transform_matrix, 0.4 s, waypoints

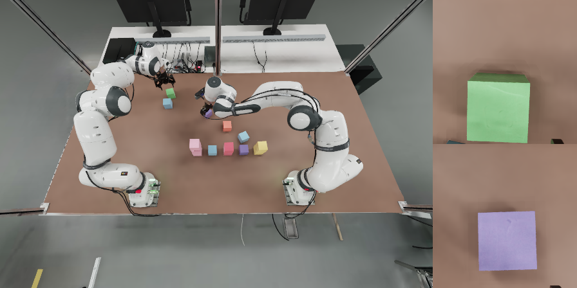R 505 81 117, 16 14 -98, 68 -73 1, 85. L 728 412 110, 0 0 -100, 30 -95 0, 86. Camera -110 30 1031, 36 0 -93, -1 -100 0
right matrix: 0.712 0.685 0.157 0.505 0.670 -0.729 0.140 0.081 0.210 0.006 -0.978 0.117; gripper: 0.085
left matrix: 0.953 0.303 -0.001 0.728 0.303 -0.953 -0.004 0.412 -0.002 0.003 -1.000 0.110; gripper: 0.086

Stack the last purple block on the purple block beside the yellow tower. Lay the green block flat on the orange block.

right matrix: 0.693 0.698 0.178 0.538 0.679 -0.716 0.162 0.098 0.241 0.009 -0.971 0.066; gripper: 0.086
left matrix: 0.961 0.276 -0.002 0.742 0.276 -0.961 0.001 0.414 -0.002 -0.001 -1.000 0.064
